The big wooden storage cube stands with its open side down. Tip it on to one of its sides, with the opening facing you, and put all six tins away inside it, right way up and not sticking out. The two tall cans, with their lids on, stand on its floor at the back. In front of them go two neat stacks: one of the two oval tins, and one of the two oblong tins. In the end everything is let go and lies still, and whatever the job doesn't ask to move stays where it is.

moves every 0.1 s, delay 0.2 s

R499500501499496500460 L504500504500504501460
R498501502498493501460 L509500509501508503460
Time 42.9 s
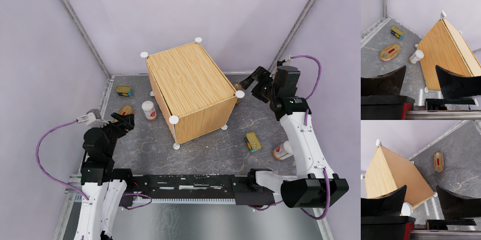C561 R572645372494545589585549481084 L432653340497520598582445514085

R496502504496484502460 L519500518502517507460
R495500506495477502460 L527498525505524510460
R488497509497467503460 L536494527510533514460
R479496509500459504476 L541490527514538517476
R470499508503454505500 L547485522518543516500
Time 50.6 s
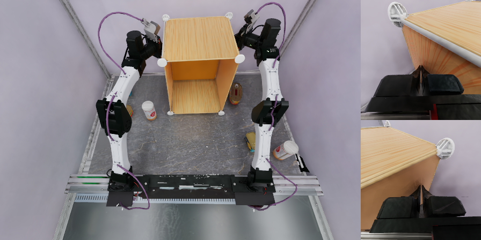C561 R552630441423502564564493577000 L477635435560508580580499440000

R457507489495489503500 L541498478500522496500
R457507489495489503500 L542498478499522496500
R456507489495489503500 L542498478499521496500
R457507489495489503500 L542498478499521496500
R457507489495489503500 L542498478499520497500
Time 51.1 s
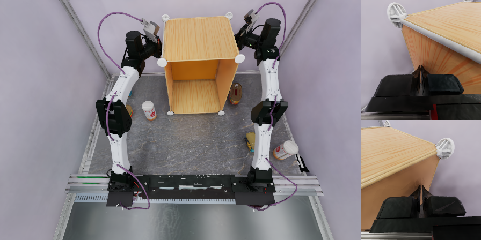C561 R552630441423502564564493577000 L477635435562507578579499438000

R456507489495489503500 L542498478499520497500
R457507489495489503500 L542498478499520497500
R481503495498495501540 L518499489499510498540
R506500500500500500540 L494500500500500500540
R513500499500499500540 L487500498500501500540
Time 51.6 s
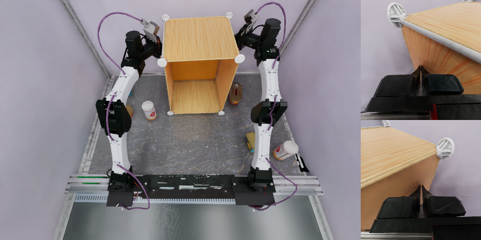C561 R554630441425502566566493575021 L475635436560507579580500439022

R510500496499496501540 L490501494499504500540
R521500493498496501540 L482503489498503500540
R531501491496496501529 L477501483497502500529
R536504480491497501508 L481503469496497501508
R545506471487500500500 L478498460498490502500
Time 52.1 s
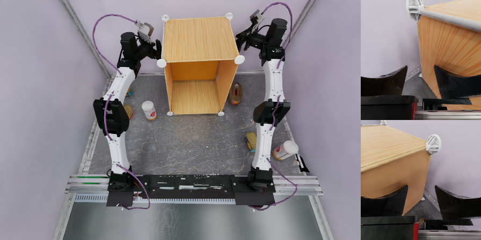C561 R558630439422503562562494578081 L469641436558511581581498442081

R546505468486503499500 L476500449498481503500
R540499465488504498500 L473500447500474503500
R535495452488504497500 L477508443499470503500
R535495441488504496500 L481516441499469502500
R539500431488506494500 L480524441498467501500
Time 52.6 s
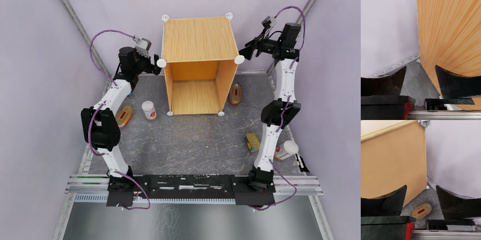C561 R572637429421514560561510579083 L462650416542523588591498458083

R545504426489508493500 L477528442498465499500
R544512424489510492500 L476530443500465498500
R540516423489511492500 L477530443502465497500
R536519423490512491500 L478532442504466496500
R535521424491513490500 L479532443505467495500
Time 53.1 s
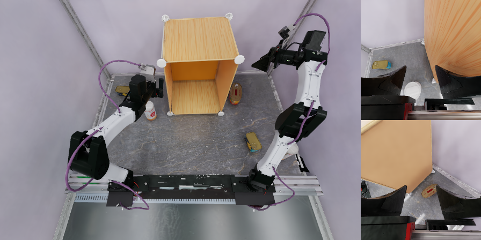C561 R588639399427528562568521570083 L459669386507532595600503492083

R536523424492515489500 L480532446507470494500
R536525424492517488500 L482532450509473494500
R535527423492519488500 L482534463509474493500
R533528423493520487500 L484536474507475493500
R532531423493521487500 L484530491507478493500
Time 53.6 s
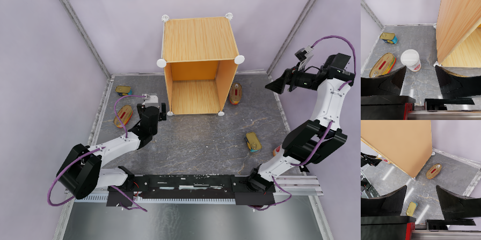C561 R598645373440538570580521557083 L456685366485530594599505514083

R531533424493522487500 L485530500506482494500
R530537424492524487500 L486521505505487495500
R529540424492525488500 L489513508505491495500
R526545424492527489500 L492503508505493495500
R524548425492528490500 L493501505503494496500
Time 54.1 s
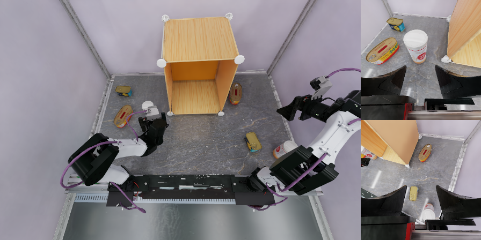C561 R610653343467547582594512530083 L453696364471527592596502529083

R519554427491528491500 L492502502501495498500
R517558430491527492500 L491503501500495499500
R512564436492525494500 L491503501500495499500
R508569441493524495500 L491503501500495499500
R503569453494519496500 L493504501500496499500
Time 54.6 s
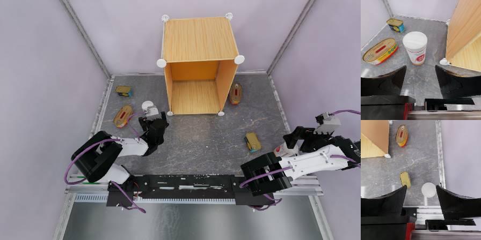C561 R619672313509552585599503487083 L453696365470525592595499532083

R502566463495515496500 L495504501
R504554479496509495500 L498503500
R506546488497506496500
R507531496497503496500
R507522498497502496500
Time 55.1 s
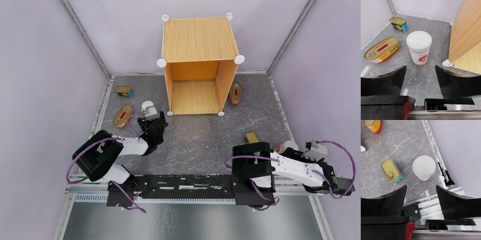C561 R618691303524553581596502470083 L451697365467525591594498535083

R505514498498502498500
R502512498498502500500
R499511498498503503500
R497512498499503504500
R496512498499503504500
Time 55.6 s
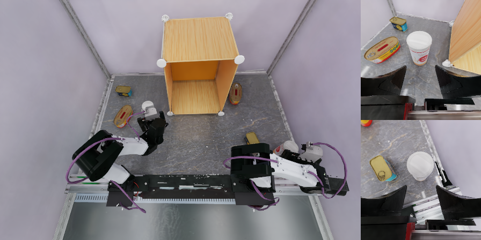C561 R621693303527552581596495471083 L451697365467525591594498535083

R496512497498503504500
R496510497498502504500
R499506497498502502500
R500504497
R499503498
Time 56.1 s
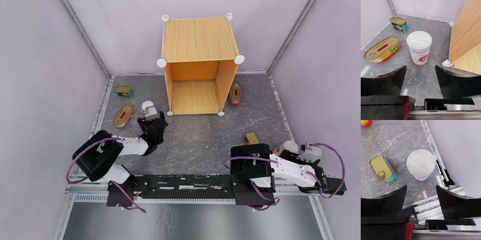C561 R620695303527553580595498469083 L451697365467525591594498535083

R500502499
hold
hold
hold
hold
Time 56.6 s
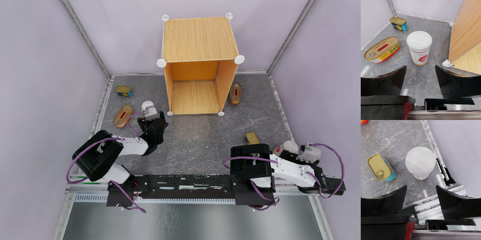C561 R620696303527555579595498469083 L451697365467525591594498535083

L501499508501502499500
L503498516503504498500
L500502525503504499500
L499506530502504500500
L499507532501504500500
L500503534502504499500
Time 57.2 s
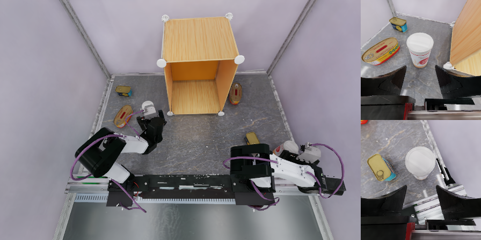C561 R620696303527555579595498469083 L449700369466525591594498535083

L502499533504504498500
L502499530503503499500
L503500523503502499500
L504498520502502499500
L505495516503502499500
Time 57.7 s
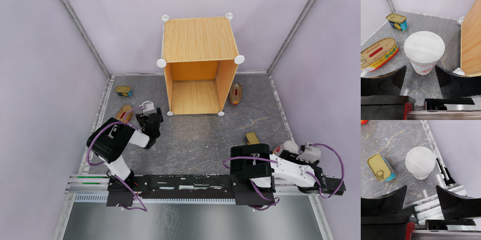C561 R620696303527555579595498469083 L445705376465527590593500536083

L505493513503502499500
L506492512503502499500
L507492511503502499500
L507492511502502499500
L507492511502502499500
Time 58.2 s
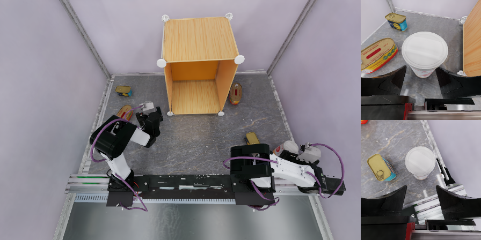C561 R620696303527555579595498469083 L444706378465527590593500536083

L506493509502502499500
L503498504
hold
hold
hold
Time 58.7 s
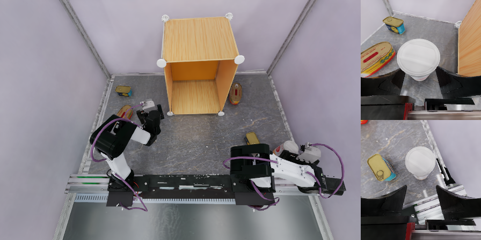C561 R620696303527555579595498469083 L446704380467525591594498534083

hold
hold
L499499500500500500460
L499499500500500500460
L499499500500500500460
L501500500500500500460
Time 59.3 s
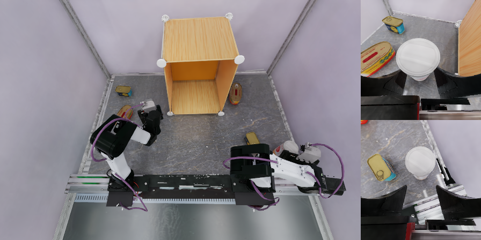C561 R620696303527555579595498469083 L446704380467525591594498535064

L500500500500500500460
L500500500500500500460
L502483504503500501490
L503465508506500502490
L504453507506500502490
L504442506507500501490
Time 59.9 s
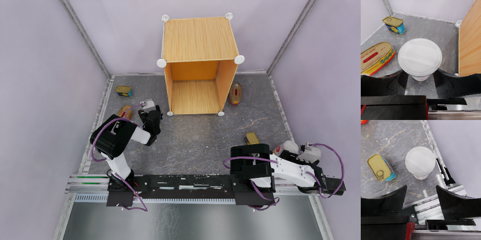C561 R620696303527555579595498469083 L446704381467526591594500534064

L515437498509500498490
L527438490509500496490
L545449476508501496490
L556459467506500496490
L560467464506498495490
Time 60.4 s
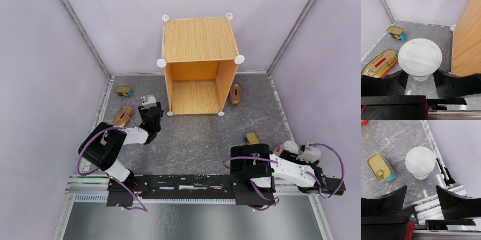C561 R620696303527555579595498469083 L452692377471525592596504529064

L559470466506495494490
L556472476507492493490
L554476485507490493490
L550483503506489495490
L545487515505489497490
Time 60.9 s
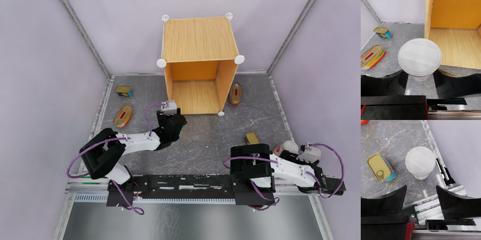C561 R620696303527555579595498469083 L484686365480526594598502521064

L537484535506488497490
L532480549507488497490
L525477560508489497490
L517476568508489497490
L509477572506491499490
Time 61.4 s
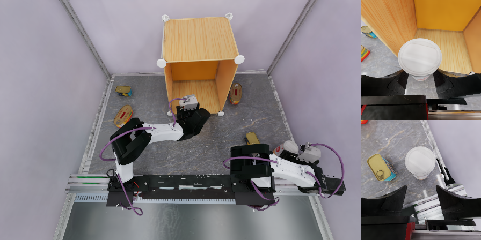C561 R620696303527555579595498469083 L502688378476526593597501525064

L509478573505493499490
L508479571504496499490
L507481569504497499490
L503484563503499499490
L500486558502499499490
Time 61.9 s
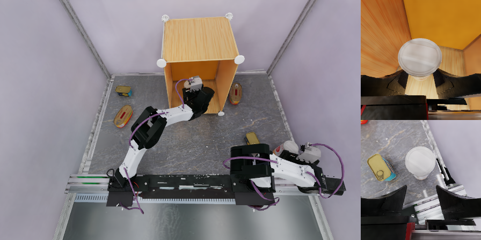C561 R620696303527555579595498469083 L505687407469524592595500533064

L497485546
L496483538501500498490
L497481526
L498478519503499497490
L500476511504499497490
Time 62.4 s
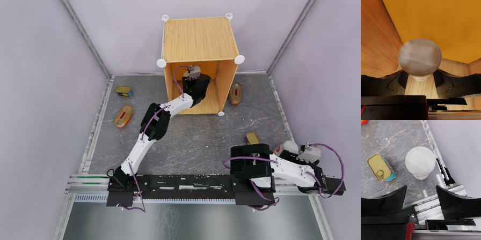C561 R620696303527555579595498469083 L503692426468527591594502533064

L501475506505499497490
L502473503506499497490
L501472503507498496490
L501471503507498496490
L501471503507498496490
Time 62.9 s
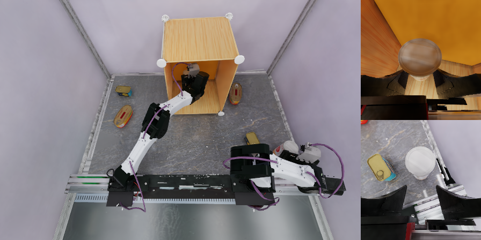C561 R620696303527555579595498469083 L503693428469529590595503532064

L501472503507498496490
L501472503507498496490
L501474503507498496490
L500476502506498497490
L499481500504498498490
L499485499503498498490
L500487499
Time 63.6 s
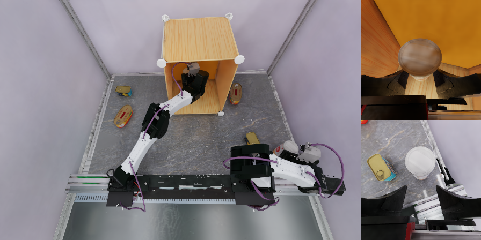C561 R620696303527555579595498469083 L503689430468526591594500533064

L501489499
L502490499
L502492499
L502496499
L502500499
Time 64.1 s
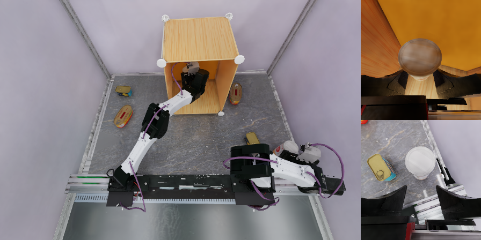C561 R620696303527555579595498469083 L503686430467524591594498534064

L502505498
L501506498
L501506498
L501506498
L500506499
L500506499
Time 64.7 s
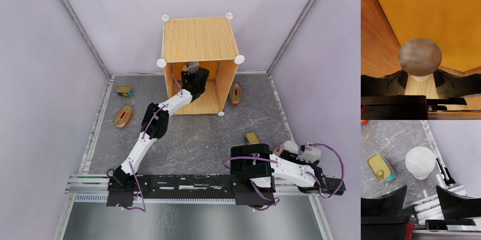C561 R620696303527555579595498469083 L503685430467524592594497534064

L500506499
L500505499
L500505500
L500505500
L500504500
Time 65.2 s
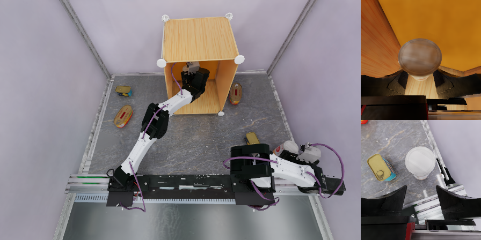C561 R620696303527555579595498469083 L503685430467524591594497534064

R505500501500502500500 L498508505
R510501503500504499500 L495513511499501501490
R513503507500505499500 L493520517
R513505508500505499500 L490527524
R514506509499505500500 L492534523498501501490
R515507508498506500500 L491545522497501503490
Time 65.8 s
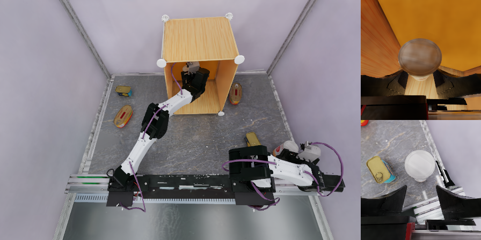C561 R621697306528552581595497469083 L504684431468524592594496534064

R516508508497506499500 L492550516496501504490
R517508508497507499500 L496548512497502504490
R517508508497507498500 L499540509498502502490
R517508509497507498500 L498535509
R515508508497506499500 L498534508498502502490
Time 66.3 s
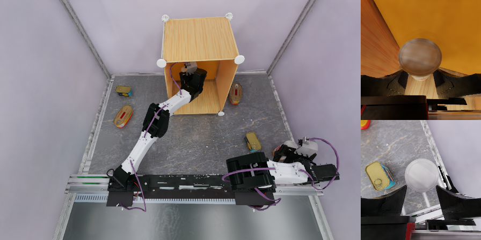C561 R623699312526552581596498471083 L501691434467525591594497535064

R514508507497505499500 L497536507497502503490
R511507503497505499500 L496537506496501504490
R507509501497504500500 L496537506496501504490
R506507498497504500500 L496537505496501504490
R508504496497505499500 L496536505496501504490
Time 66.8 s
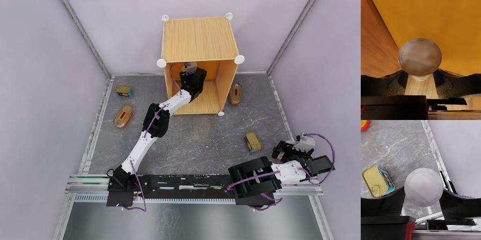C561 R623702317524552582596499472083 L501690435468523592594495534064

R509502495497505498500 L497532504497502503490
R509503495497505498500 L498523503497502503490
R508503495497504499500 L497510502
R508502495497504499500 L497503502
R507502496497504499500 L497503501
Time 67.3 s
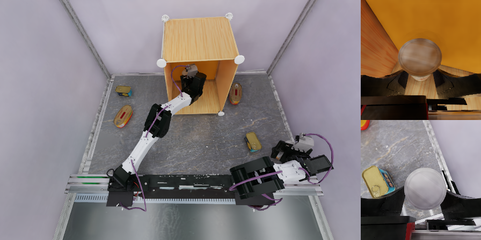C561 R623703317524553582596500472083 L502698436469525592595498532064

R506500497498503498500 L499503500
R504500498 L500503499
R502500499 L500503498
L500503499
L500503499
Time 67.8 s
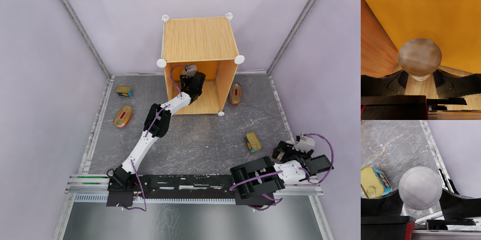C561 R625703316528555579595498468083 L501698436469525592595499533064

L500503499
L500503499
L500503499
L500503499
L500503499
L500502499
L500502499
L500502499
L499502499
L499502499
L499502499
L499502499
L499502499
R499499501500500500460 L499502499500499500517
R499499501500500501460 L500502499500499500517
R500499501500500501460 L500502499500499500516
R501499500500500500460 L499504499
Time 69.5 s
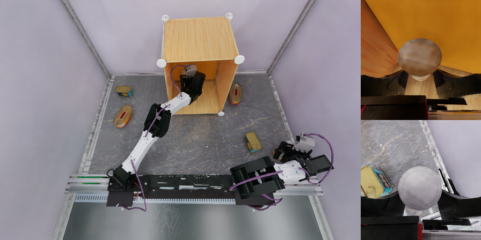C561 R625704316528554579595498469064 L501698436469524592594498533078

R501499500500500500460 L498504499
R501499500500500500460 L499504499
L499504499
R504486503502500499490 L502504492498500501500
R508472505504500499490 L503504485
R506460506504500498490 L507503472497500500500
R505448508505499497490 L514490462499501498500
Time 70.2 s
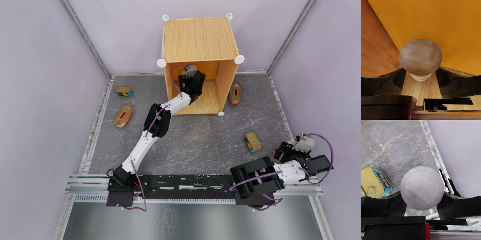C561 R624703316527555579595499469064 L500701435467525591594500534079

R495441521505495495490 L521466451501501496500
R483441532505491494490 L526458444502502496500
R466446543505487496490 L524457432498506496500
R459450545505488498490 L517459423493510497500
R459453544506491498490 L503465417489512499500
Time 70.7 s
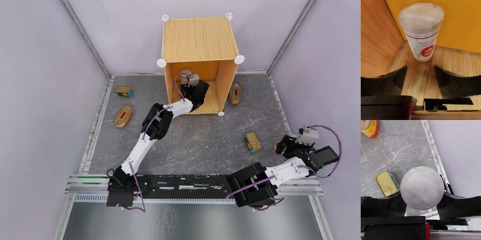C561 R618690323518554582598499479064 L505703417469531590595505531079

R462453543507494497490 L494469418488513499500
R464453542508497496490 L487478419489514500500
R465451544509498496490 L484486419489514501500
R464449546511499495490 L479491427488515501500
R462448550514500496490 L476492437487515500500
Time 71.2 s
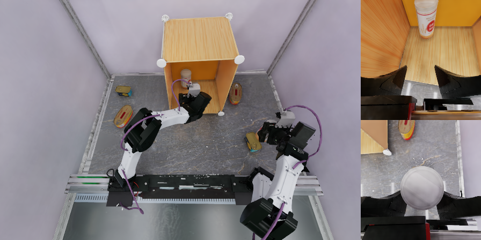C561 R593684337496558581600502503064 L500695385480542589598512517079

R458448553516502496490 L461493451485517498500
R454448555517503497490 L447496461484518498500
R450448556519506499490 L434501470483519499500
R447446558521507501490 L426503479484518499500
R445448558522510502490 L428506482485519499500
